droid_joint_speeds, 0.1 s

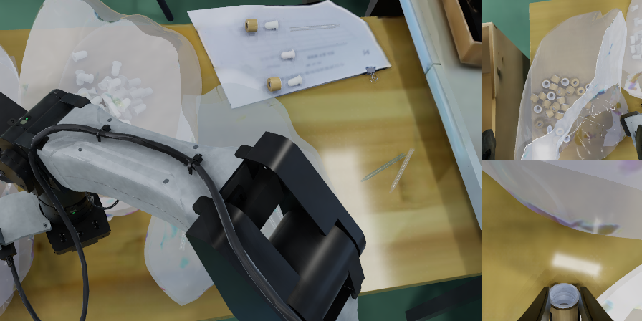R joints 51 123 92 -59 0 -61, 257 66 21, 1 0 -100, 93 37 0, 20. L joints 13 77 99 -83 7 11, 279 291 314, 50 0 -87, -1 -100 0, 98. Camera 9 -5 707, 44 -20 -88, -9 -98 18

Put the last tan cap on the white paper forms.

[0.00, -0.20, 0.19, -0.29, 0.01, 0.00, 0.86, 0.00, 0.00, 0.00, 0.00, 0.00, 0.00, 0.00]
